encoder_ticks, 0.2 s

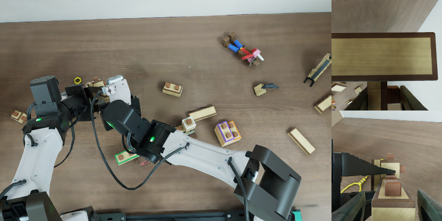R joints 58 107 74 4 22 26, 337 176 186, 74 50 -45, 45 -87 -22, 48. L joints 9 82 48 -14 39 -97, 370 211 148, 62 -52 -59, 76 24 60, 26. Camera 29 31 896, 35 -1 -94, -3 -100 0
2704,3263,2887,2099,2295,2340,48,2154,2983,2592,1887,2487,947,26

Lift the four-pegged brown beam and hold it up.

2703,3263,2889,2108,2293,2339,48,2154,2982,2592,1887,2487,947,0
